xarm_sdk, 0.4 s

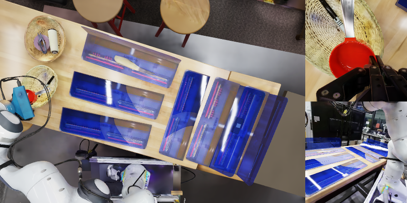R 481 489 126, -2 1 -100, -97 -24 2, 4. Camera 650 -110 1101, -16 0 -99, 0 -100 0
arm.set_servo_cartesian([480.7, 489.5, 125.5, 178.9, 1.1, -76.3])
arm.set_gripper_position(42)

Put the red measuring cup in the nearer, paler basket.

arm.set_servo_cartesian([491.1, 509.4, 76.3, 179.9, 0.0, -75.0])
arm.set_gripper_position(0)
